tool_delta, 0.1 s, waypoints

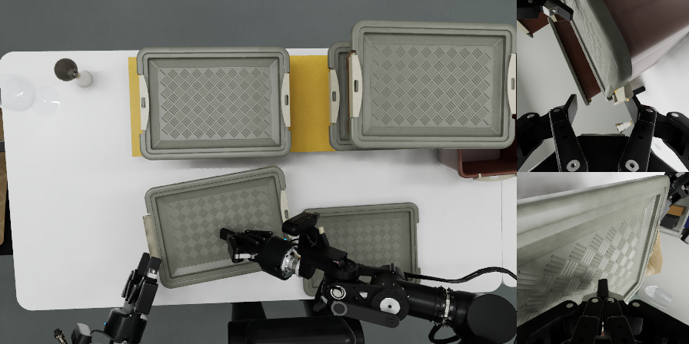R 4 892 -176, -76 62 21, -65 -75 -13, 0. L -147 887 -222, 34 23 91, -40 91 -8, 66. Camera 1033, 8 100 -5, 100 -8 0

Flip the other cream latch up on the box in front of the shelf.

R499494501501499501500 L499488499501501499499
